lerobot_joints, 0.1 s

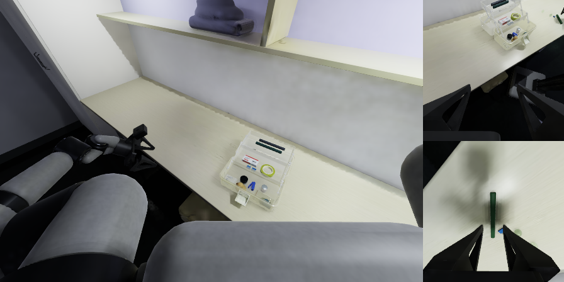R joints -18 100 -81 -96 -32 -9 -7, 105 -483 50, -1 0 -100, 96 27 -1, 38. L joints 16 75 16 -114 32 10 -67, 462 292 200, 22 -71 -67, -94 -33 4, 90. Torso joints 669. Base. Camera 62 58 683, 71 1 -71, 1 -100 0
{"right_j1.pos": -18.1, "right_j2.pos": 99.7, "right_j3.pos": -80.9, "right_j4.pos": -95.9, "right_j5.pos": -31.5, "right_j6.pos": -8.8, "right_j7.pos": -6.9, "right_grip.pos": 42, "left_j1.pos": 16.3, "left_j2.pos": 74.8, "left_j3.pos": 15.7, "left_j4.pos": -114.0, "left_j5.pos": 31.6, "left_j6.pos": 9.5, "left_j7.pos": -66.9, "left_grip.pos": 99, "t1.pos": 668.5, "forward.pos": 0.0, "left.pos": 0.0, "turn_left.pos": 0.0}

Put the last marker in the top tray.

{"right_j1.pos": -17.7, "right_j2.pos": 99.2, "right_j3.pos": -80.6, "right_j4.pos": -95.1, "right_j5.pos": -31.2, "right_j6.pos": -8.8, "right_j7.pos": -6.6, "right_grip.pos": 36, "left_j1.pos": 16.3, "left_j2.pos": 74.8, "left_j3.pos": 15.7, "left_j4.pos": -114.0, "left_j5.pos": 31.6, "left_j6.pos": 9.5, "left_j7.pos": -66.9, "left_grip.pos": 99, "t1.pos": 668.5, "forward.pos": 0.0, "left.pos": 0.0, "turn_left.pos": 0.0}
